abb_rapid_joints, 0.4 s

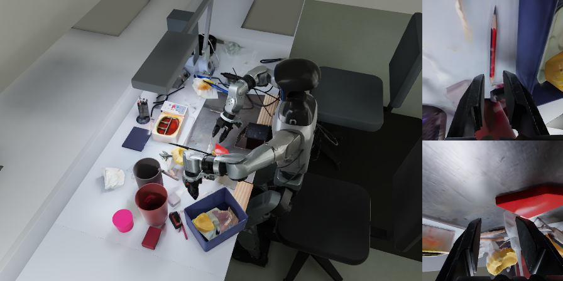R joints -68 -45 61 -10 -85 -57 22, 280 -11 42, 28 44 -85, -79 61 5, 36. L joints -94 73 -105 26 4 -40 -74, 278 291 55, -8 24 -97, -65 73 24, 18. Camera 12 896 1125, 20 -62 -76, -95 -31 0
T_ROB_R: MoveAbsJ [-68.5,-44.7,60.6,-9.6,-85.4,-57.2,21.7], vmax, fine, tool0;
T_ROB_R: g_MoveTo 36.3;
T_ROB_L: MoveAbsJ [-94.4,72.7,-105.3,25.8,4.3,-40.0,-73.6], vmax, fine, tool0;
T_ROB_L: g_MoveTo 17.6;

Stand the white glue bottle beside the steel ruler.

T_ROB_R: MoveAbsJ [-69.4,-42.2,61.3,-12.0,-89.1,-56.2,20.7], vmax, fine, tool0;
T_ROB_R: g_MoveTo 37.0;
T_ROB_L: g_MoveTo 16.7;
